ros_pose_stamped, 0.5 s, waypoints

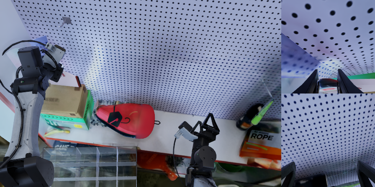R 372 -313 222, 94 -33 10, -15 -14 98, 92. L 582 309 342, 89 6 -46, -18 -87 -46, 27. Camera 17 -12 886, 60 -5 -80, -3 -100 4
right_pose: {position: {x: 0.3725, y: -0.3130, z: 0.2223}, orientation: {x: 0.582, y: 0.337, z: 0.483, w: 0.561}}
right_gripper: {position: 0.0916}
left_pose: {position: {x: 0.5816, y: 0.3094, z: 0.3418}, orientation: {x: -0.829, y: 0.201, z: -0.498, w: 0.158}}
left_gripper: {position: 0.0274}

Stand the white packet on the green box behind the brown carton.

right_pose: {position: {x: 0.3724, y: -0.3108, z: 0.2087}, orientation: {x: 0.592, y: 0.348, z: 0.476, w: 0.549}}
right_gripper: {position: 0.0917}
left_pose: {position: {x: 0.5922, y: 0.3260, z: 0.3487}, orientation: {x: -0.822, y: 0.203, z: -0.509, w: 0.155}}
left_gripper: {position: 0.0219}
